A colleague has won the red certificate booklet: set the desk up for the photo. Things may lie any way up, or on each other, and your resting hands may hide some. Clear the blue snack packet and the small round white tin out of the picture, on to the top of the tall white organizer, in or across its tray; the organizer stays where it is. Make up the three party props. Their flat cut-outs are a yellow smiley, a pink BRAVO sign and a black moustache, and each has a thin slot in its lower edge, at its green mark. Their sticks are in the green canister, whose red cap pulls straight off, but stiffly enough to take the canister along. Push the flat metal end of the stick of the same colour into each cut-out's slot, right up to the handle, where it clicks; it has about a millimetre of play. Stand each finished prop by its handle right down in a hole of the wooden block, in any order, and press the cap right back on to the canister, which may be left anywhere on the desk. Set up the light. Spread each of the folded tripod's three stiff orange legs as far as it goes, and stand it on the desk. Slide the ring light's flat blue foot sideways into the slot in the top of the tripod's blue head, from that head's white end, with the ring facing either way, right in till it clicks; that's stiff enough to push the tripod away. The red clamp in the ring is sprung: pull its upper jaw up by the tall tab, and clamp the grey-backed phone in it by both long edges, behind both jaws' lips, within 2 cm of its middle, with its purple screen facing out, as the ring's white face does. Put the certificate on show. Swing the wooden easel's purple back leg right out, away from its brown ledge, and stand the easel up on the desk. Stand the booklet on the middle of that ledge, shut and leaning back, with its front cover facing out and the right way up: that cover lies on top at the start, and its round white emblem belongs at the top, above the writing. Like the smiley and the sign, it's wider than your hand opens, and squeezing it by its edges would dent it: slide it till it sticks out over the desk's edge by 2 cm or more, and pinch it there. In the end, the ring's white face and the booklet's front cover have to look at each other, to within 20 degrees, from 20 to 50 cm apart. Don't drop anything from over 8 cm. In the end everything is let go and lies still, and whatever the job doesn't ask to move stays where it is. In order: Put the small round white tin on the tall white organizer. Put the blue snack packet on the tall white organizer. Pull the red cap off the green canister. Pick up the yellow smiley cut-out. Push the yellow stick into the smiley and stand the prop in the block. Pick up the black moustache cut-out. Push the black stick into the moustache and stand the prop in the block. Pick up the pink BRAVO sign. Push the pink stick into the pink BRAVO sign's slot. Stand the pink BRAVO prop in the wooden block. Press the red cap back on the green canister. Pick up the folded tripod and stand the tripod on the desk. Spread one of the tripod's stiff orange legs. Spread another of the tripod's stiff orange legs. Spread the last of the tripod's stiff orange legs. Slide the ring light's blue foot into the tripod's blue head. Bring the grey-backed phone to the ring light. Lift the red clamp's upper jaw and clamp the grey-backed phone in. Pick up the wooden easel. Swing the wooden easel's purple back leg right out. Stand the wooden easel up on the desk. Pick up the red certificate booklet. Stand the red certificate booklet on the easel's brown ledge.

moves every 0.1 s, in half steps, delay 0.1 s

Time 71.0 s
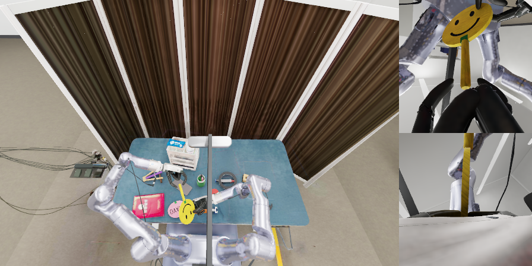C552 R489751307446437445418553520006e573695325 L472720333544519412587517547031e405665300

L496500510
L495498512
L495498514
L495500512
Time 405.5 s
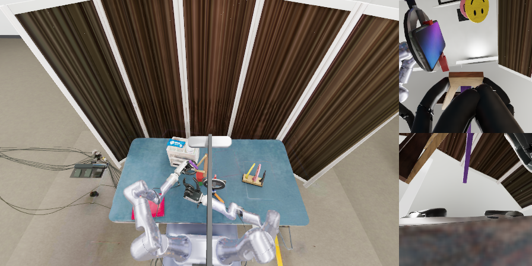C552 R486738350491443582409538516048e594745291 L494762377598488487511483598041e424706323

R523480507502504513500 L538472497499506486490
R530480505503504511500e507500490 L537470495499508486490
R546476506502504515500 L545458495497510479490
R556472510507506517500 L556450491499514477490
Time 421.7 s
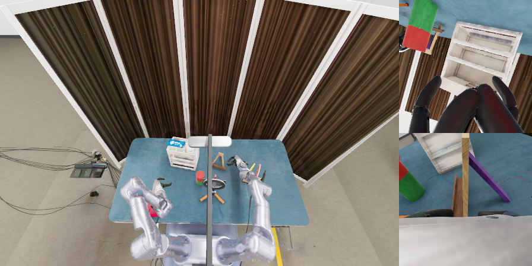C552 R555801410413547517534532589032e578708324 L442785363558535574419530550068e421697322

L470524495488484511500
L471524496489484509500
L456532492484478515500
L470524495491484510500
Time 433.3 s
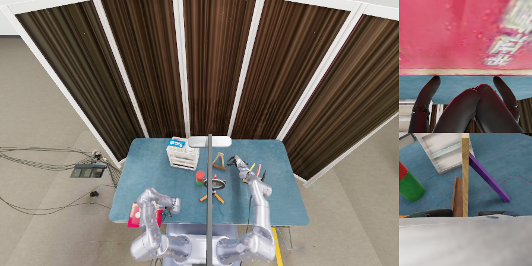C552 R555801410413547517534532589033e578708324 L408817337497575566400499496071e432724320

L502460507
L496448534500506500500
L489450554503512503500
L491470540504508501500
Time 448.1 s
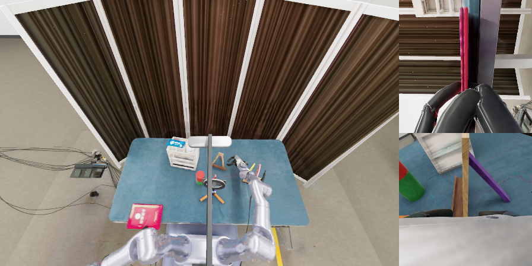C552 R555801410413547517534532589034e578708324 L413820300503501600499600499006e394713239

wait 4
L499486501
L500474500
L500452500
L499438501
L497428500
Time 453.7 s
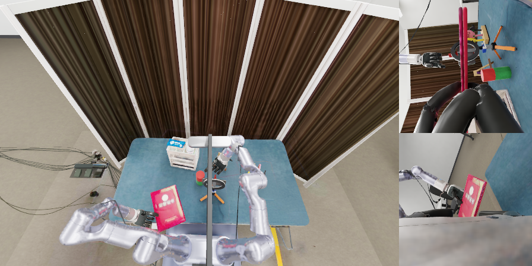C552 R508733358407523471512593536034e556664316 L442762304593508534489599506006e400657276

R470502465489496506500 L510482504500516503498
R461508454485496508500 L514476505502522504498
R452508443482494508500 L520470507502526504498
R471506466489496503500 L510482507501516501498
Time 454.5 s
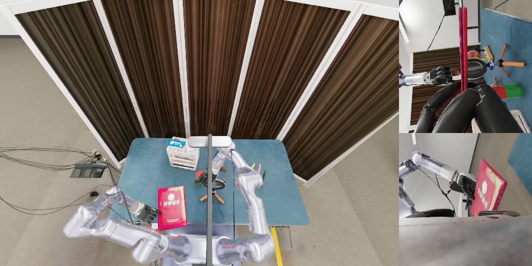C552 R494738342408508461501598518034e553667318 L446756305598510516488599509006e403654279

R479530478493496507500
R477548471493494507500
R473554465490492508500
R482532478495496506500
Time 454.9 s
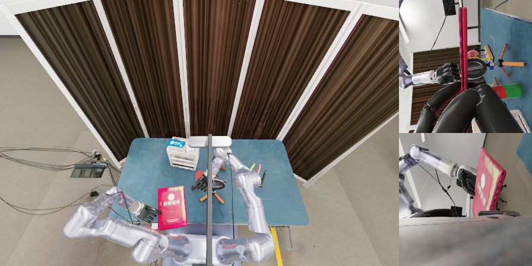C552 R488746335410501457495599513034e553671320 L446756305598510516488599509006e403654279

R486528485496498504500
R487530488497496506500
R488530486497496506500
R490524491
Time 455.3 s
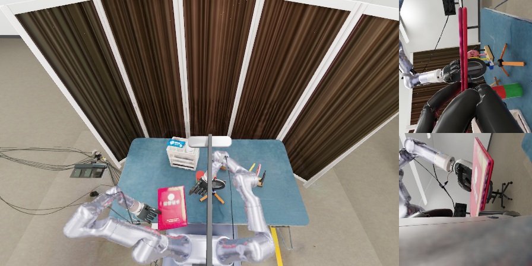C552 R486752332411496454491599510034e552676322 L446756305598510516488599509006e403654279

R492520490499498501500
R494516492
R494512495497498503500
R496512496
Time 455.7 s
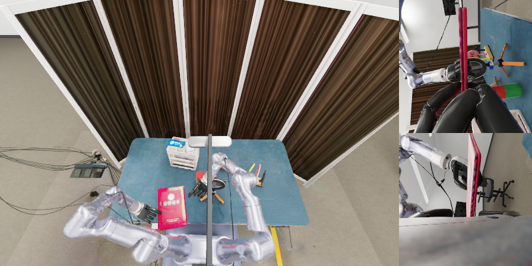C552 R484756330412495453489599509034e551678323 L446756305598510516488599509006e403654279

R497512495
R494512495499498501500
R496508496
R499504499
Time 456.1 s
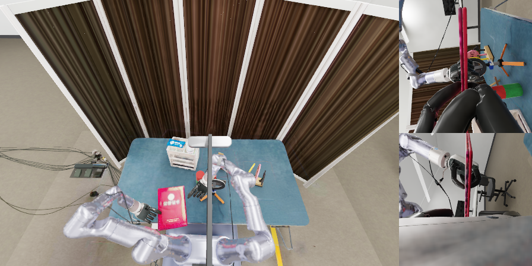C552 R483758329413493452488599508034e551681323 L446756305598510516488599509006e403654279

hold
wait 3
R484498491
R471496485
R471496482499500499500
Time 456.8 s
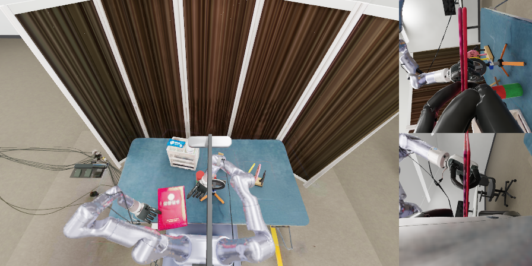C552 R481758329412493452488599508034e550681323 L446756305598510516488599509006e403654279

R478498486
R481498488
R482498490
R487500491
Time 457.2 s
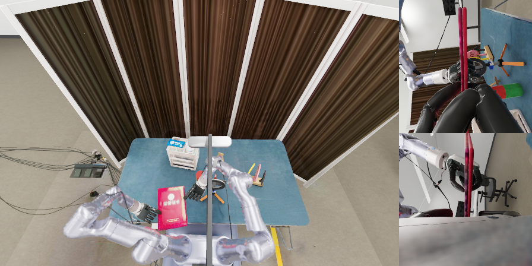C552 R477758326412493452488599507034e547680322 L446756305598510516488599509006e403654279

R487500491
R485500492
R485498492
R491500495
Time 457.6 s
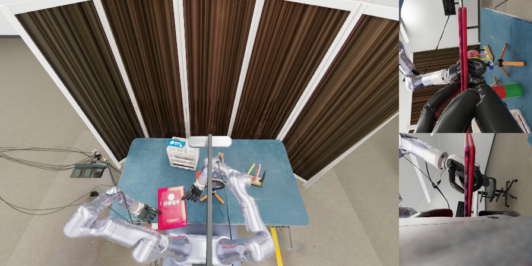C552 R474758325412493452488599507034e546680322 L446756305598510516488599509006e403654279

R497500497499500499464
R500500497499500499464
R499500499500500500494
hold
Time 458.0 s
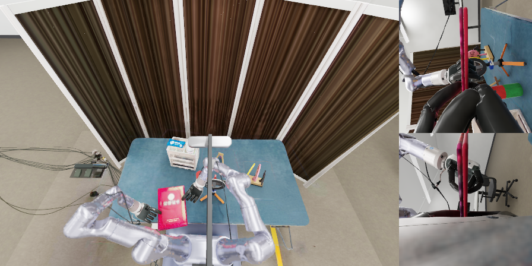C552 R473758324412493452489599506007e545680322 L446756305598510516488599509006e403654279

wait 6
L500500500500500500536
L500500500500500500536
L500500500500500500520
L500500500500500500505
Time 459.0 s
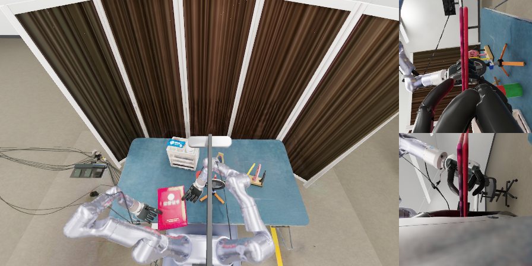C552 R473758324412493452489599507007e545680322 L446756305598510516488599509031e403654279

hold
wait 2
L471496496
L441492490
L452496494
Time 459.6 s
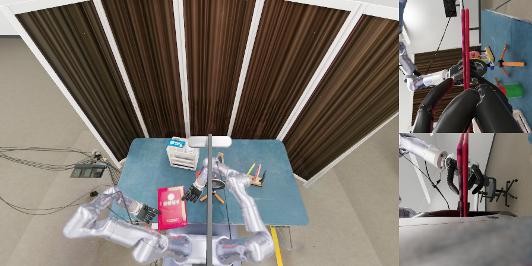C552 R473758324412493452489599507007e545680322 L442756304598510515489599509032e403654278

L459480501503498505500
L452462505507502507500
L448462510509502508500
R513464528506506500498 L440446510516504512500
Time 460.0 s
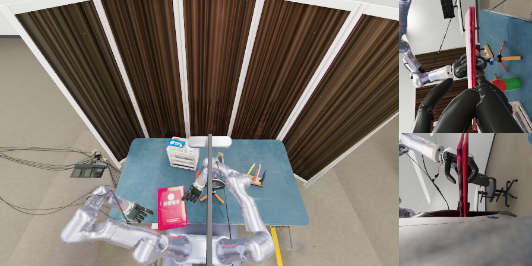C552 R473758324412493452489599507007e546679322 L433751304598512514486598513032e404651275

R523428555511514502498 L427426512525508517500
R525426562514514502498 L448450510518502513500
R521444548511510499498 L483484504504498504500
R521450546511510499498
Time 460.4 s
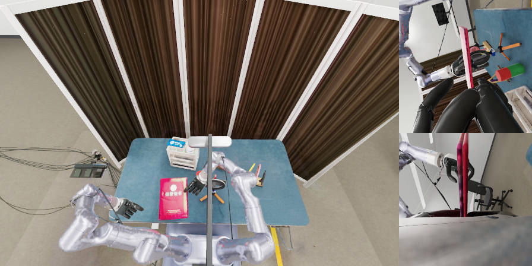C552 R477746334409496459489598514007e550672320 L422741306598518512479595525032e410646270

R513468530507506501498
R517472532508506500498
R525466541510508498498
R527456557514510499498
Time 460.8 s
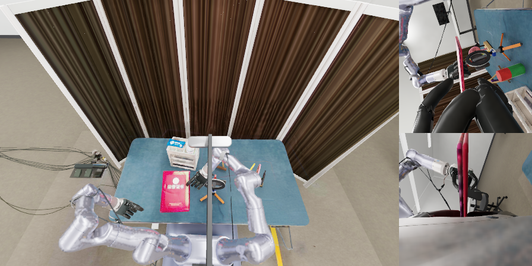C552 R481738341407498464490597521007e553668318 L423741306598518512479595525032e410646270

R516474533508504500498
R520480534510504498498
R531476547513508498498
R537468560518510498498
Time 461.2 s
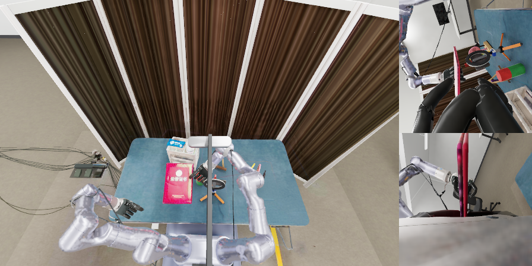C552 R486732350405502469492595529007e555665317 L423741306598518512479595525032e410646270

R523480537510506498498
R525486536510504498498
R534486546514506496498
R542482562520510496498
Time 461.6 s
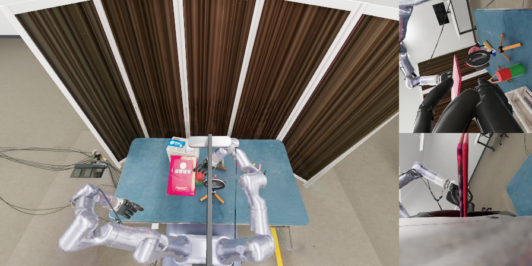C552 R491728359404506473495592538007e557664316 L423741306598518512479595525032e410646270

R526488540513506498498
R529494540513506498498
R538496548517506496498
R548496560521508495498
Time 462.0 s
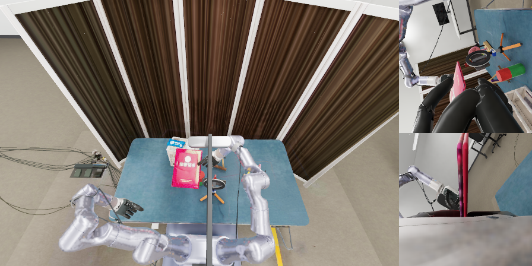C552 R498726368403511478499588548007e559663316 L423741306598518512479595525032e410646270

R530498538513506498498
R530502538513506498498
R542508546518506495498
R553510558521508495498
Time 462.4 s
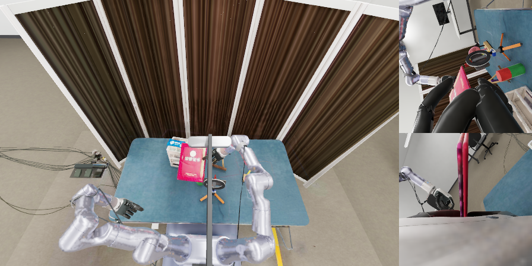C552 R505726377402515484503582557007e562662315 L423741306598518512479595525032e410646270

R533506535512506495498e521504500
R533512532512506495498
R539518540517504496498
R554524551521508495498
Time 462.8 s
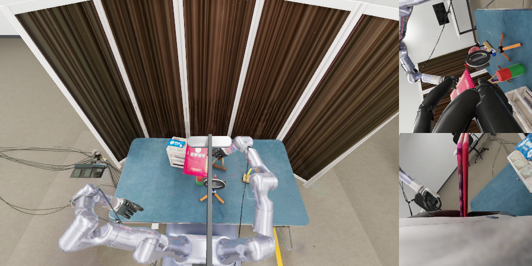C552 R513728385403520490508575565007e566662315 L423741306598518512479595525032e410646270

R534514534514506496498
R534518531513504498498
R542528537517506496498
R553534542518508495498
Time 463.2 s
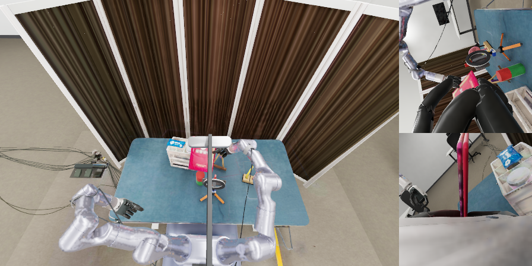C552 R521733392403523496513567573007e570663314 L423741306598518512479595525032e410646270

R533518529514504496498
R533524527513506498498
R540536530515506495498
R551544536517508493498
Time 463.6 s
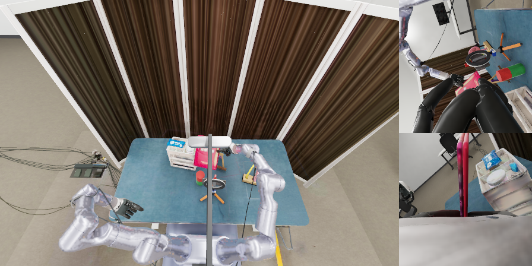C552 R529739398404526502517559579007e574664315 L423741306598518512479595525032e410646270

R532528524511506497498
R531532520511506497498
R537542525514506496498
R547554526515506495498
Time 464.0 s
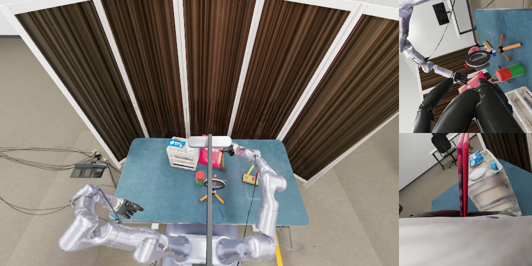C552 R536746403405529509523550583007e577667316 L423741306598518512479595525033e410646270

R529534518511504497498
R526534516510506498498
R534546519512506495498
R541556518511506494498
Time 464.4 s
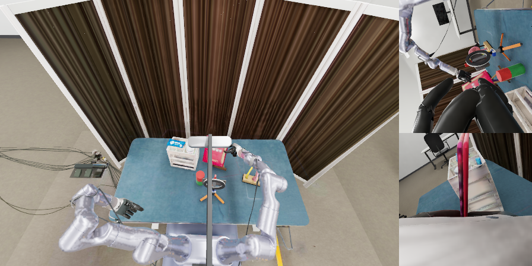C552 R543755407406530515527542586007e580672317 L423741306598518512479595525033e410646270

R526536513508504497498
R522528512507504498498
R519528512508504500498
R519530509507504498498
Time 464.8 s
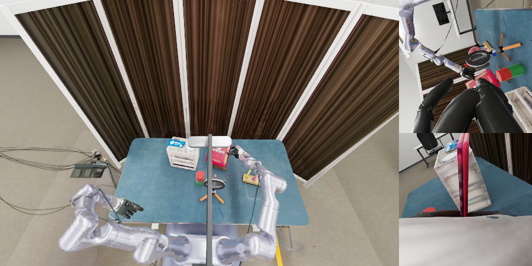C552 R549763410407531520531537588007e582678319 L423741306598518512479595525033e410646270

R516520509505504497498
R515516508
R512512508504502498498
R510510507
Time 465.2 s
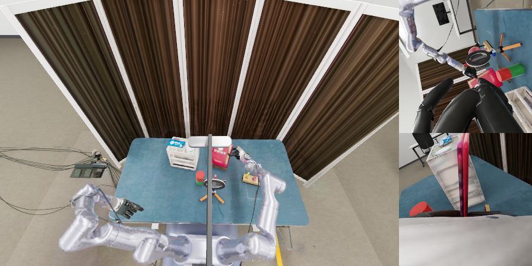C552 R552767411408532522533534588007e583682320 L423741306598518512479595525033e410646270

R507510507504500498498
R509510505
R509510505504502498498
R506506505
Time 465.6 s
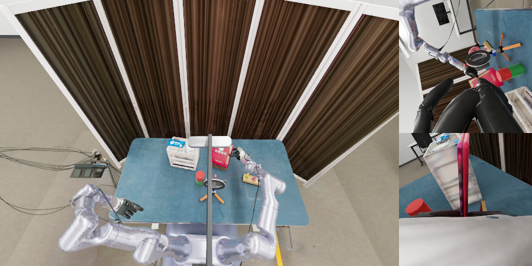C552 R553770411408532523534532588007e584685320 L423741306598518512479595525033e410646270

R504502504
hold
hold
hold
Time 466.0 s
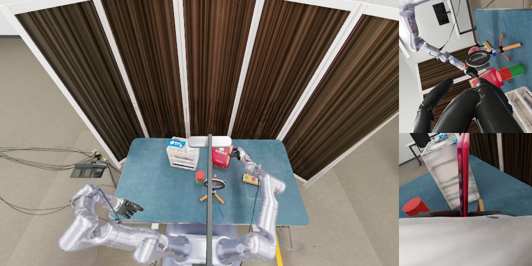C552 R554771412409532524535531588007e584686321 L423741306598518512479595525033e410646270

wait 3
R500514503501502501498
R500528503503504503498
R501534499
R501526501501502501498
R502520504
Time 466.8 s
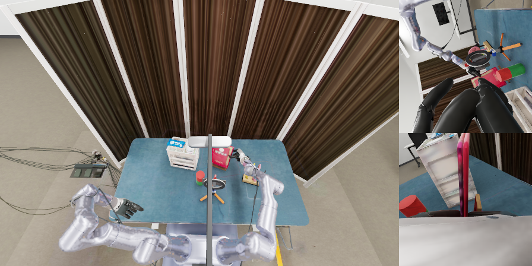C552 R554776412409531526536531588007e585690321 L423741306598518512479595525033e410646270

R501512501
R501510501500502500498
R502510504
R500512503
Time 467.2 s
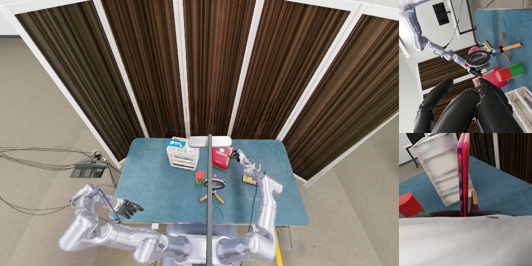C552 R555778413409531527537530588007e585693322 L423741306598518512479595525033e410646270

R500512503
R502514504
R501510501
R501504499500500500527
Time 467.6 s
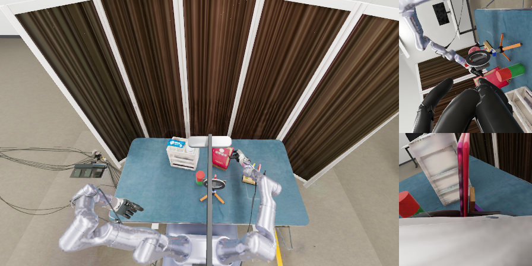C552 R555781414409530528537530588007e584696322 L423741306598518512479595525033e410646270

R499502499500500500527
R499502499500500500516
R498502496499500501505
R498504496
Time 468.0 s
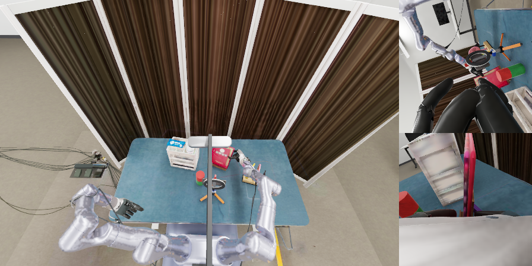C552 R555780414409530528537529588023e584696322 L423741306598518512479595525033e410646270

R498504496
R500504497
R500504497
R500504497
R498504496
R498504496
R500504497
R500502497
R500502497
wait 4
R526492492
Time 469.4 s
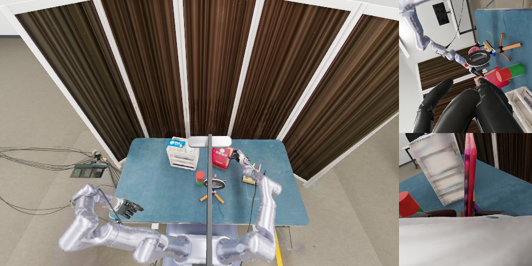C552 R555781414409530528537530588024e586696321 L423741306598518512479595525033e410646270

R553484483
R548486489
R546472482501496493500
R556456470504492487500
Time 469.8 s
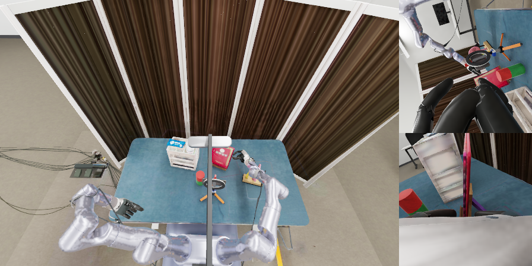C552 R563778411409531527536530588024e593694317 L423741306598518512479595525033e410646270

R578432468510490480500
R576422461512488478500
R577422453512494484500
R579432448512500489500
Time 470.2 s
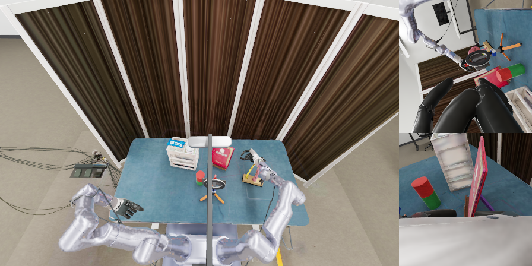C552 R577764403412541523533520592024e603683308 L423741306598518512479595525033e410646270

R558458453510504495500
R538476467507506498500
R518488474
R517488481503504500500
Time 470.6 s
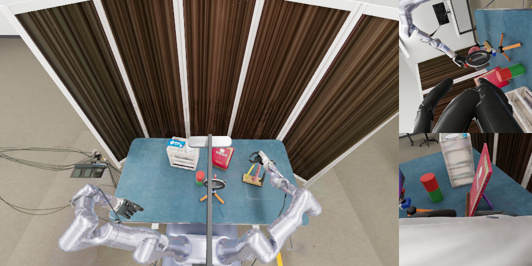C552 R587757394413542527536514592024e610677297 L423741306598518512479595525033e410646270

R515490486
R514494488503504500500
R511494488
R509496490
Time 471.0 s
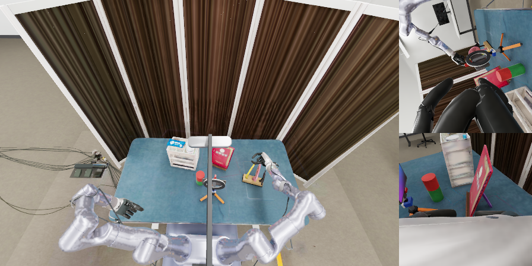C552 R590755391414541529538513592024e611675293 L423741306598518512479595525033e410646270

R511494491503502500500
R508494488
R507496493
R503498500
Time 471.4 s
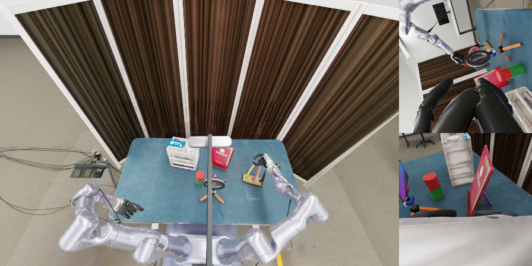C552 R591754388414541531538512592024e612674291 L423741306598518512479595525033e410646270

hold
hold
hold
hold
